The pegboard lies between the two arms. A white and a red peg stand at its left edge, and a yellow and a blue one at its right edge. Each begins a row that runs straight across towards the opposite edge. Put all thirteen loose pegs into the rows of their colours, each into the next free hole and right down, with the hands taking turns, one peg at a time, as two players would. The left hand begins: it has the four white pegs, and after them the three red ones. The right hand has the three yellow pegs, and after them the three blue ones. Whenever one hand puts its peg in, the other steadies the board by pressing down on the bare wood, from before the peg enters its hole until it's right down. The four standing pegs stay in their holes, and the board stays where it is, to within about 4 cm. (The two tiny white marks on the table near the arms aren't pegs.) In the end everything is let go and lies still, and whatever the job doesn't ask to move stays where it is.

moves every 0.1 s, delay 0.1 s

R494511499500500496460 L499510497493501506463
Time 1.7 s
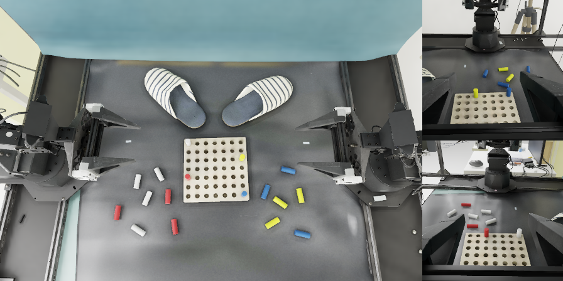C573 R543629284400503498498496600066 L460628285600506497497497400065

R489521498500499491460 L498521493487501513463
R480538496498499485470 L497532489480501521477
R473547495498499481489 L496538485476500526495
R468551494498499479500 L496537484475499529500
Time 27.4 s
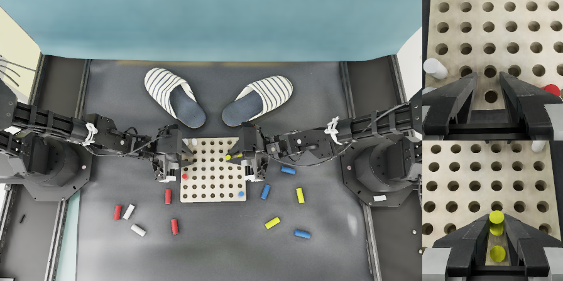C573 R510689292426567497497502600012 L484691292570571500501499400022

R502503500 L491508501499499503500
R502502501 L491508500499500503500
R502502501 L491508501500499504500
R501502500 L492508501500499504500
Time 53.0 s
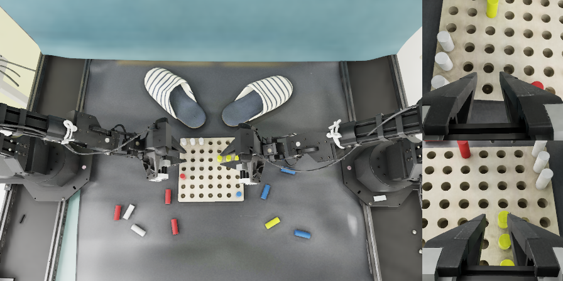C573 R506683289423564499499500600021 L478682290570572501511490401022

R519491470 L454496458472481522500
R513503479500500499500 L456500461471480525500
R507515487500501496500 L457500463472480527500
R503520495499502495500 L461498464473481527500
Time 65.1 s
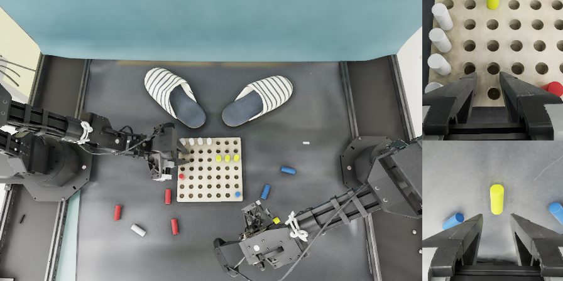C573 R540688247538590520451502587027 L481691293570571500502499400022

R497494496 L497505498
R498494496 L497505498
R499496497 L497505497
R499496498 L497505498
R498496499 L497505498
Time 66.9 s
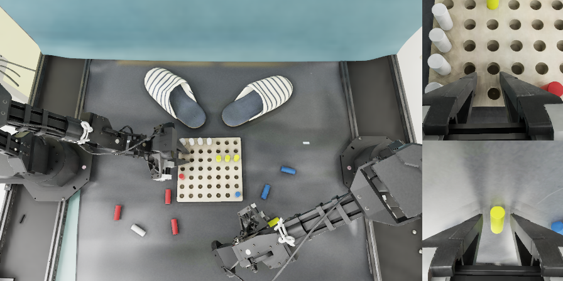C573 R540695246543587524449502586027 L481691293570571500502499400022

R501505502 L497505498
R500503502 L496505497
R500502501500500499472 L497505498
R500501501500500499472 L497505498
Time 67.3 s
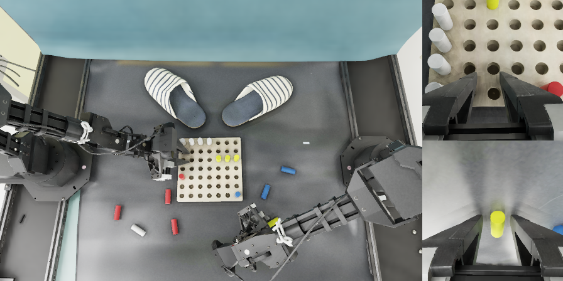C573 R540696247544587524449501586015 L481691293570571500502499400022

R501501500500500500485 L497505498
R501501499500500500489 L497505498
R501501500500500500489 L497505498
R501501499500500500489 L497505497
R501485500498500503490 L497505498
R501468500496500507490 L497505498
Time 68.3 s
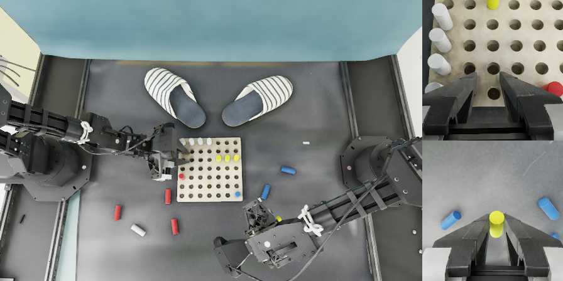C573 R537681248523596515451498587012 L481691293570571500502499400022

R467461536491512542490 L497505498
R463472540491513543490 L496505498
R458483545491513543490 L496505498
R454489550492513542490 L496505498
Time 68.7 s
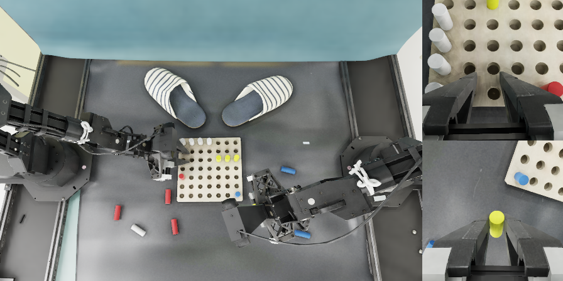C573 R525669260474597503469489594012 L481691293570571500502499400022

R452493552491512540490 L497505498
R452493551490511538490 L497505498
R453494551489509536490 L496505497
R453497551488507534490 L497505498
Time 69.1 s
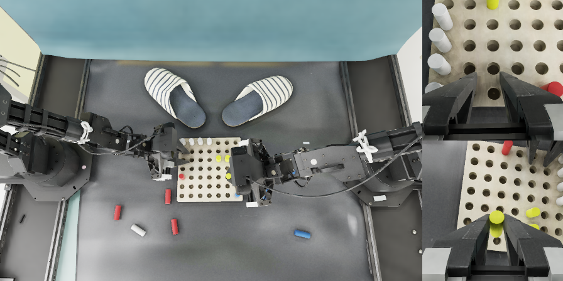C573 R507667277433574500489491599012 L481691293570571500502499400022

R469522537491504518490 L497506498
R483543522494501503490 L497505497
R494547508498500494490 L497505497
R496538505499500494490 L496505498
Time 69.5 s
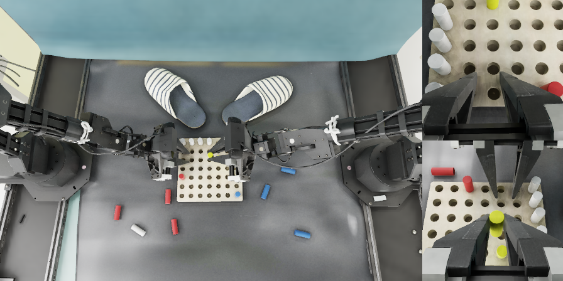C573 R497675290420560498497499600012 L481691293570571500502499400022

R496519505499501497490 L496505498
R496505503 L497505498
R496498503 L496505498
R497497503 L497505497
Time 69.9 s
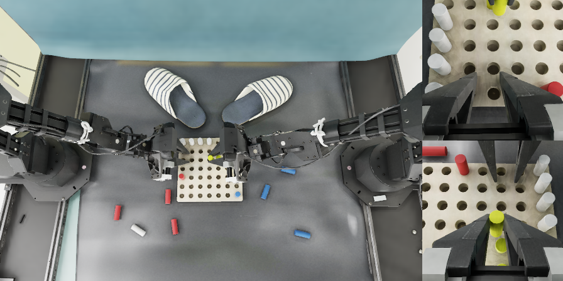C573 R497683290423564498497500600012 L481691293570571500502499400022

R497497503 L497505498
R496497502 L497505498
R497498501 L497505498
L496505498
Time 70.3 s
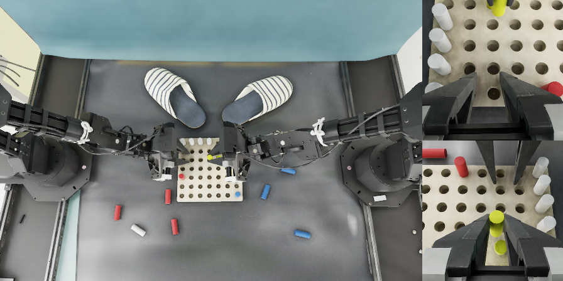C573 R496683291423564498497500600012 L481691293570571500502499400022

L497505498
L497506498
L497505498
R499503503 L496505497
R496505505 L496505498
R496505505500501499490 L497505498
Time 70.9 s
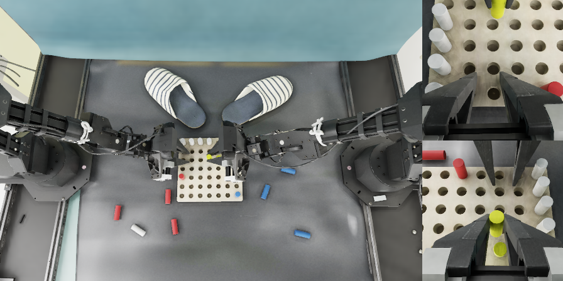C573 R496683291423563498497500600012 L481691293570571500502499400022

R498504503 L497505497
R499504500 L497505498
R500505499 L497506497
R500506500500500498490 L497505498
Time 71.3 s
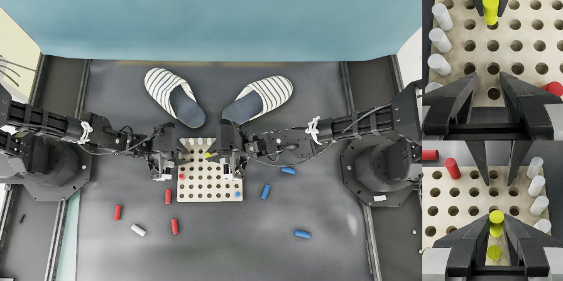C573 R495685293423564499499501600012 L481691293570571500502499400022

R500505499 L497505498
R500506499 L497505498
R500505499 L496505498
R500506499500500499490 L496506497
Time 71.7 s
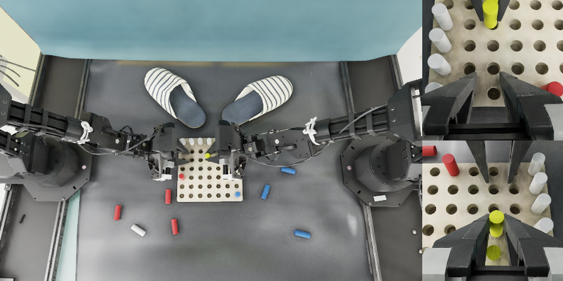C573 R495686293424564498498501600012 L481691293570571500502499400022

R502508499 L497505498
R503510499500500497490 L497505498
R504511498500500496490 L496505498
R504513499500499496490 L496505498
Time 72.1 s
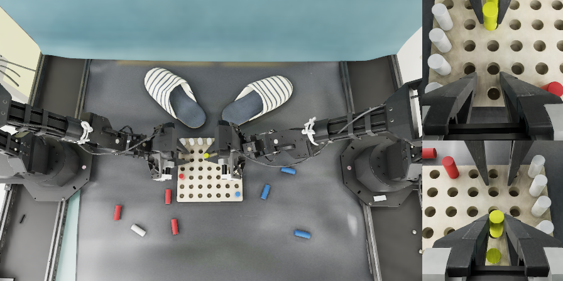C573 R494686293423564498498501600012 L481691293570571500502499400022

R505515499500500496490 L496505497
R500500500500500500490 L496505498
R500500500 L497505498
R501502500 L496505498
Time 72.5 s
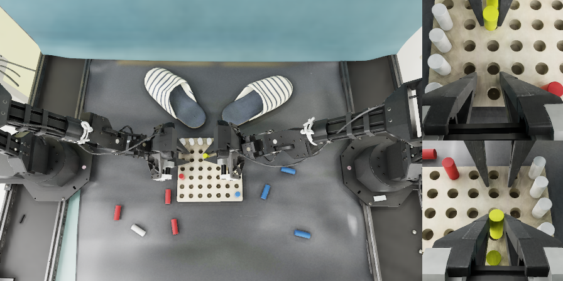C573 R494686293423564498498501600012 L481691293570571500502499400022

L497505497
R502492498500499504490 L497505498
R504484497500499508490 L496505498
R509485492500499509490 L496505498
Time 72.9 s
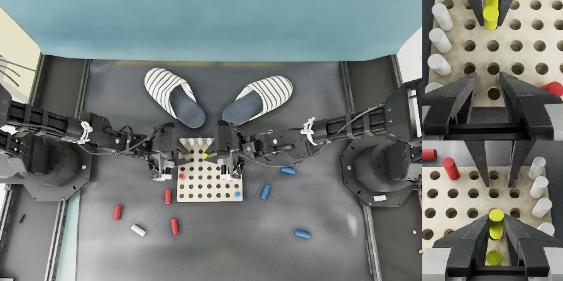C573 R494686293422563498498501600012 L481691293570571500502499400022

R513487489500499508490 L496506498
R511493489499498505490 L497505498
R507494491500498503490 L497505497
R501496498500500501490 L497505498
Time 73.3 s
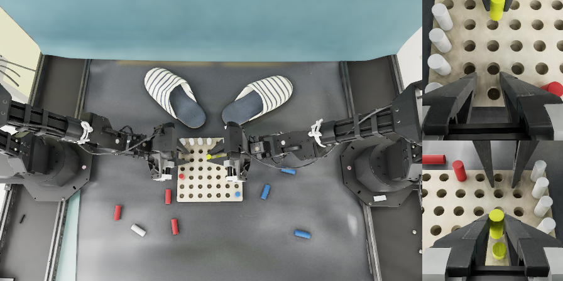C573 R496684291418557497497500600012 L481691293570571500502499400022

R498499501 L497505498
R498498501 L497505497
R499498501 L497505497
L497505498
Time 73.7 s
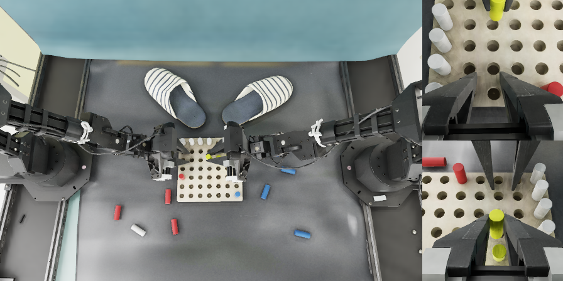C573 R496683291417556497497500600012 L481691293570571500502499400022

L496505498
L496505498
L497505498
L496505497
L497505498
L496506498
L496505498
L496505498
L497505498
L497505498
L497505498
L496505498
L496505497
L497505497
L497505498
L496505498
L497505497
L496506498
L497505498
L496505498
R499501501 L496505498
R497502503500501500490 L497505498
R497503503 L496506497
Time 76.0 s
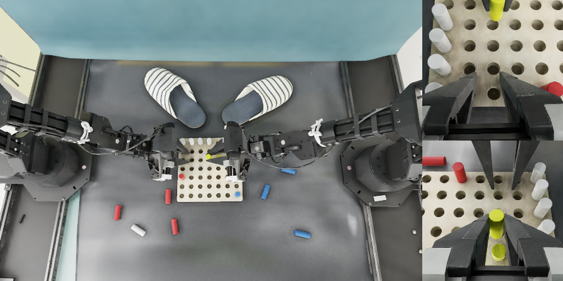C573 R496683291417556497497500600012 L481691293570571500502499400022

R498507502 L497505498
R499509501 L497505498
R500509500500500498490 L496505498
R499509500 L497505498
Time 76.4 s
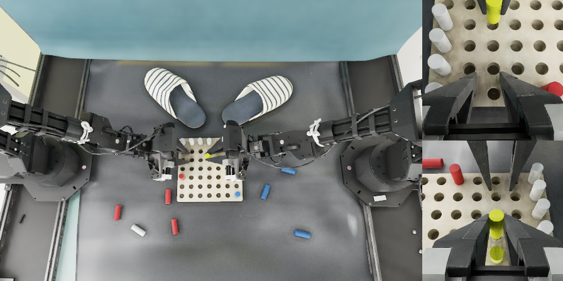C573 R495684292417556498498501600012 L481691293570571500502499400022

R499509500 L496505498
R500511501500500497490 L497505498
R500511500 L497505498
R500511500 L496505497
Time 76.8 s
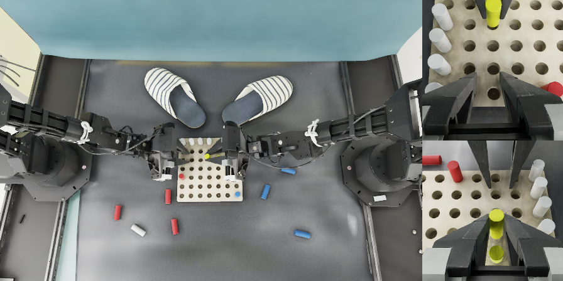C573 R495686292418557498498501600012 L481691293570571500502499400022

R501512500500500497490 L496505497
R501510500 L496506498
R501511500 L496505498
R503513501500500497490 L497505497
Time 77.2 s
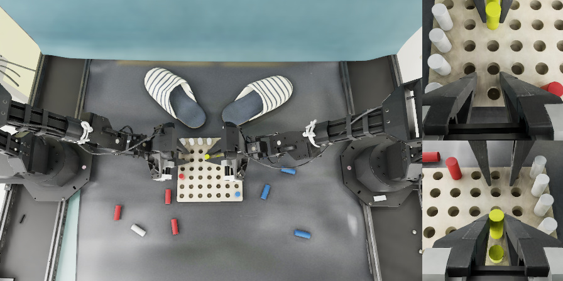C573 R495687292418558498499501600012 L481691293570571500502499400022

R503512500500500497490 L496506498
R503510499501499497490 L496505498
R503510500 L496505498
R503509500 L496505498
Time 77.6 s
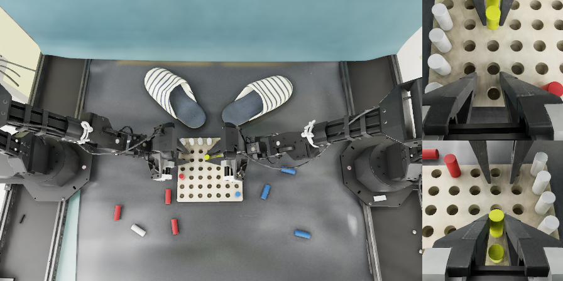C573 R495688292419558498498501600012 L481691293570571500502499400022

R503509500 L496505498
R503508500 L496505498
R503508499 L496505498
R503507500 L496505498
R502505500 L496505498
R502505500 L496505498
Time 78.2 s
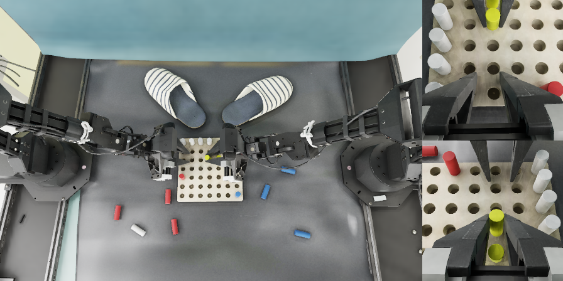C573 R495689292419559498498501600012 L481691293570571500502499400022

R502504500 L496506497
R502504500 L496505498
R501502500500500500514 L496505498
R499499499500500501511 L496505498
R499487499500500503508 L496505498
R499473500500501506500 L497505498
R507467494501501506500 L497487497501501498500
